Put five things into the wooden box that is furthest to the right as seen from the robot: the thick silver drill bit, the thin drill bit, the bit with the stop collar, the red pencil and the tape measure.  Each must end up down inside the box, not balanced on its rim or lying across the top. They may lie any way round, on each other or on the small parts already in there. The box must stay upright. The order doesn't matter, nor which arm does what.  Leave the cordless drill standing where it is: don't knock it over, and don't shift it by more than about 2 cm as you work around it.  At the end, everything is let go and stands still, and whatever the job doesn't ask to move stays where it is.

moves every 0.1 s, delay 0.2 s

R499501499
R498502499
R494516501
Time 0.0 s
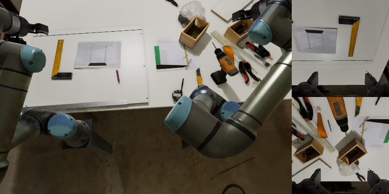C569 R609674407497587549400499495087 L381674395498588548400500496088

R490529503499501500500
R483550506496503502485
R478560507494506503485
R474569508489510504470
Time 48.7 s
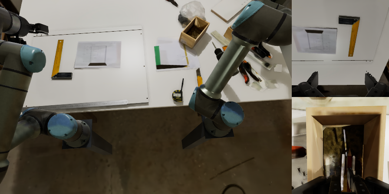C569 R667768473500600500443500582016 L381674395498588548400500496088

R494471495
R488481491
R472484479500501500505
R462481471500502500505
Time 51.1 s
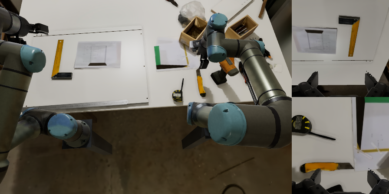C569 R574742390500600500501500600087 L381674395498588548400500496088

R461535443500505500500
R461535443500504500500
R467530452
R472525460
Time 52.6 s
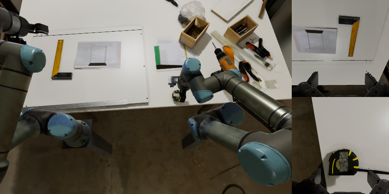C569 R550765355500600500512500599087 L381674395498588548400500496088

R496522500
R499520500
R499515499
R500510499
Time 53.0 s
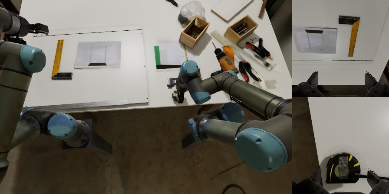C569 R548771356500600500512500599087 L381674395498588548400500496088

R500507500
R500504500
R500504500
R500502500
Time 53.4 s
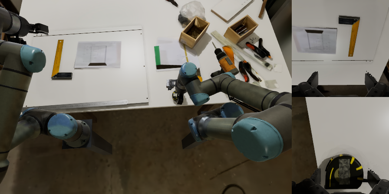C569 R548775356500600500512500599087 L381674395498588548400500496088

R500502500
R500499500
hold
R500496500500500500460
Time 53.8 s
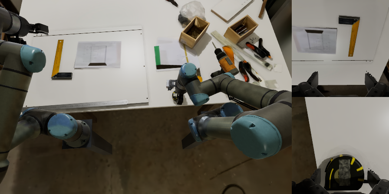C569 R548776355500600500512500599087 L381674395498588548400500496088

R499495501500500500460
R499495501500500500460
R500498500500500500460
R500499500500500500460
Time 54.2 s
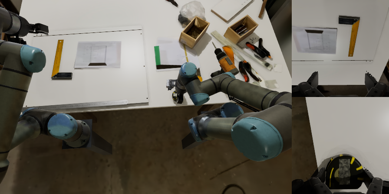C569 R548775355500600500512500599072 L381674395498588548400500496088

R500499500500500500460
R500500500500500500460
hold
hold
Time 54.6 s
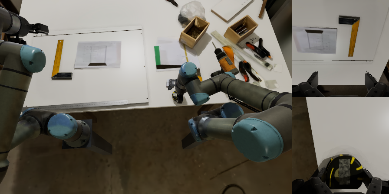C569 R548775355500600500512500599071 L381674395498588548400500496088

hold
hold
R500492500
R500485500
R502481505
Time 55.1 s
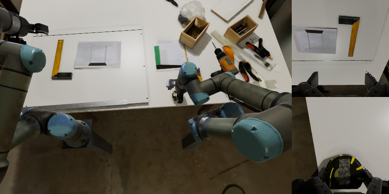C569 R548774355500600500512500599071 L381674395498588548400500496088

R504484509
R512483526500501501490
R518481540500502501490
R525477559500507500490
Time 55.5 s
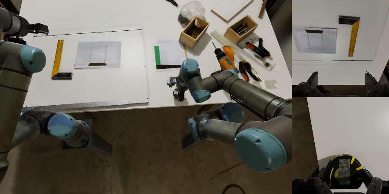C569 R549769358500600500512500599071 L381674395498588548400500496088

R528476566500510500490
R530475573500515500490
R530475573500517500490
R528475573500521500490
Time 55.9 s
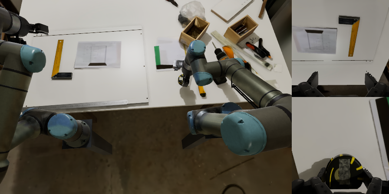C569 R558760378500600500521500598071 L381674395498588548400500496088

R529476572500522500490
R531478572500522500490
R532479572500522500490
R537481571500522500490
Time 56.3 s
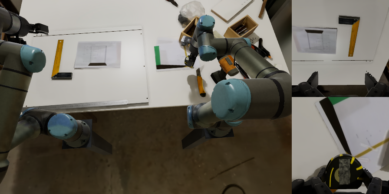C569 R569751405500600500545500589071 L381674395498588548400500496088

R540482569500523500490
R548486565500522500490
R552489561500522500490
R561494553500522500490
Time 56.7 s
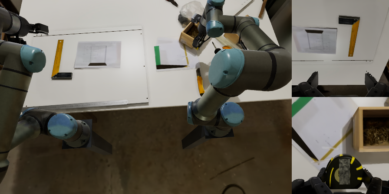C569 R582744431500600500569500573071 L381674395498588548400500496088

R565497548500522500490
R571502540500521500490
R573504536500519500490
R576506530500515500490
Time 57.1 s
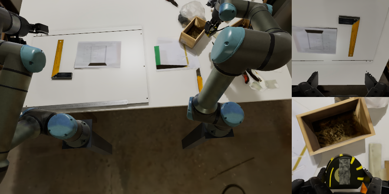C569 R604742450500600500586500551071 L381674395498588548400500496088

R578507527500512500490
R578509524500507500490
R578511522500504500490
R568510518
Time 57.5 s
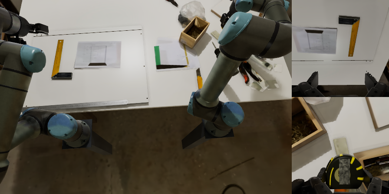C569 R632744461500600500594500534071 L381674395498588548400500496088

R558510514
R535508508
R521508505
R506504502
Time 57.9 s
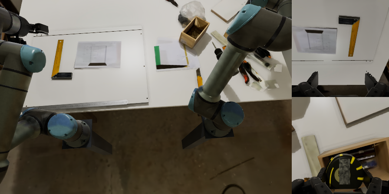C569 R656748468500600500595500532071 L381674395498588548400500496088

R504502501
hold
hold
hold
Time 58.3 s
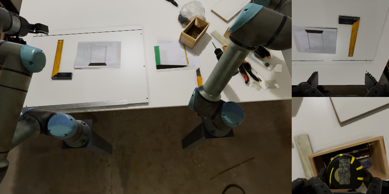C569 R659749469500600500595500532071 L381674395498588548400500496088

hold
R500506500
R500512500
R500525500
R500534500
R500534500
R500528500
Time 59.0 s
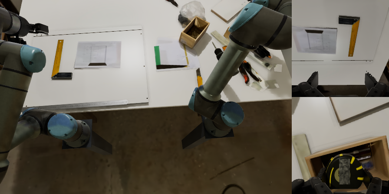C569 R659755469500600500595500532071 L381674395498588548400500496088

R500518500
R500514500
R500507500499500500514
R500505500499500500508
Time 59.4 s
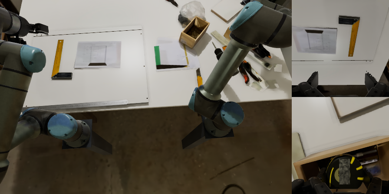C569 R659764469500600500595500532071 L381674395498588548400500496088

R500502500500500500508
R500501500500500500505
hold
hold
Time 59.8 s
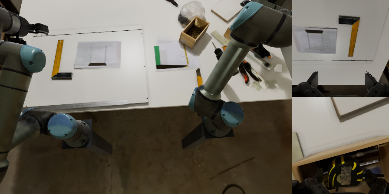C569 R659766469500600500595500532080 L381674395498588548400500496088

hold
hold
hold
hold
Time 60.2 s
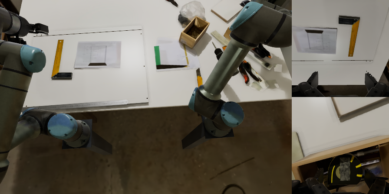C569 R659766469500600500595500532079 L381674395498588548400500496088

R500492500
R500483500
R499464501500500500509
R498450502501500499509
R496434504501500499508
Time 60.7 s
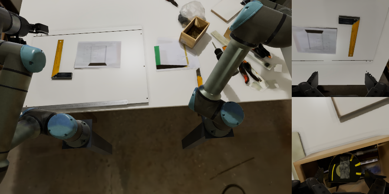C569 R659762468499600499595501532079 L381674395498588548400500496088

R495426505
R502432499
R508443491
R518469480
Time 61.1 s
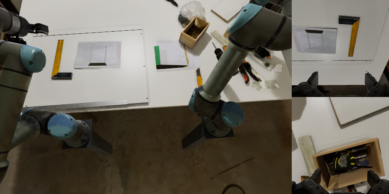C569 R658739470500600500595500532087 L381674395498588548400500496088

R523485475
R520504479
R513508487
R505507495
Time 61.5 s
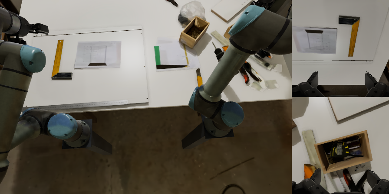C569 R664729463500600500595500532087 L381674395498588548400500496088

R502503497
hold
hold
hold
